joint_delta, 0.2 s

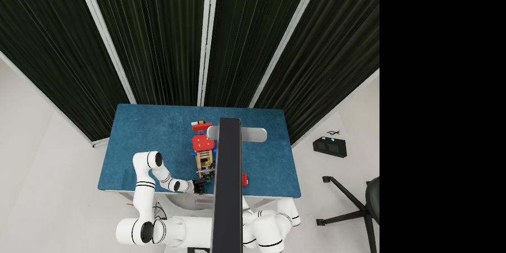R joints 22 -106 1 -88 -88 77 -12, 335 -64 109, 18 76 -62, 86 19 48, 15, tips -9 83 130, -8 122 137, -15 90 84, -33 89 79, -52 94 76. L joints -89 -95 7 -101 20 22 241, 289 -54 63, 44 -90 -2, -4 0 -100, 19, tips -7 71 134, -5 115 140, 5 84 86, 23 85 82, 42 91 79. Camera -11 51 1268, 48 1 -88, 4 -100 1

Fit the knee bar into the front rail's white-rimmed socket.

R499496499508495505503529t500491503i499508503r500500500 L501500500500500499500481t500500500i500499500m500500500r500500500
